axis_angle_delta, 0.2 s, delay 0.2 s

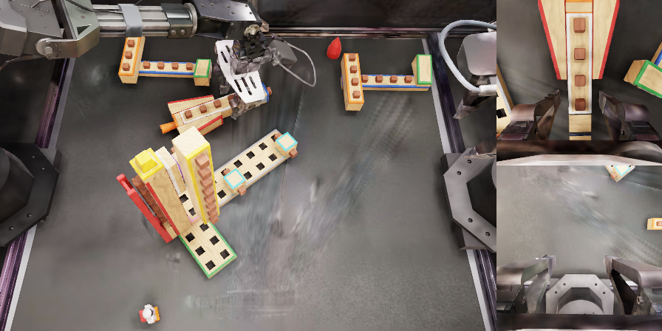R -6 -277 287, 0 31 -95, 100 1 0, 54. L 209 45 29, -6 19 -98, 92 40 2, 53. Camera -254 2 729, 41 0 -91, 1 -100 0

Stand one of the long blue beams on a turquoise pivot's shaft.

right rotation: 0.13 -0.32 0.94 0.1; gripper: 5.4
left position: 1.2 0.3 3.9; rotation: -0.09 -0.20 0.98 3.1; gripper: 5.3
